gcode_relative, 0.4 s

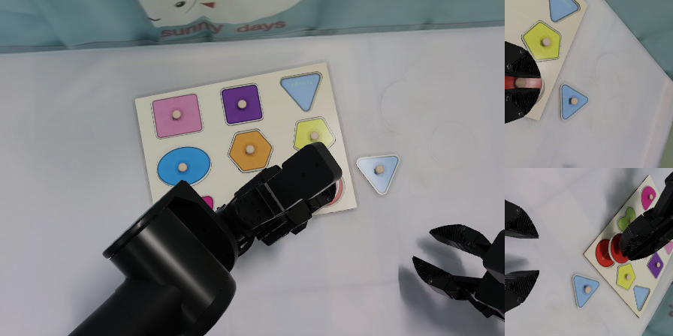R 163 -216 56, 44 46 -77, 72 -69 0, 38. L 284 -82 57, 26 -59 -76, -91 -41 0, 12. Camera 157 34 952, 18 -3 -98, -16 -99 0

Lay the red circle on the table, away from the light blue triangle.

T1 G91 G1 X18.1 Y5.3 Z0.3 A0.0 B0.0 C-0.5 S38.0
T2 G91 G1 X-8.4 Y55.5 Z0.4 A0.1 B0.0 C4.5 S0.0
